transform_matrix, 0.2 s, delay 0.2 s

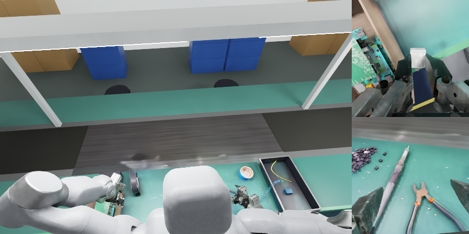R 292 -287 114, 77 28 -58, 34 -94 0, 87. L 241 351 154, 7 -5 -100, -46 -89 2, 17. Camera -124 46 1228, 68 -3 -73, -7 -100 -2
right matrix: 0.542 0.341 0.768 0.292 0.198 -0.940 0.277 -0.287 0.817 0.002 -0.577 0.114; gripper: 0.087
left matrix: 0.885 -0.462 0.066 0.241 -0.459 -0.887 -0.053 0.351 0.083 0.017 -0.996 0.154; gripper: 0.017

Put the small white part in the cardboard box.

right matrix: 0.543 0.339 0.769 0.292 0.197 -0.941 0.275 -0.287 0.816 0.002 -0.578 0.114; gripper: 0.088
left matrix: 0.707 -0.704 0.068 0.274 -0.702 -0.710 -0.058 0.458 0.089 -0.007 -0.996 0.143; gripper: 0.000
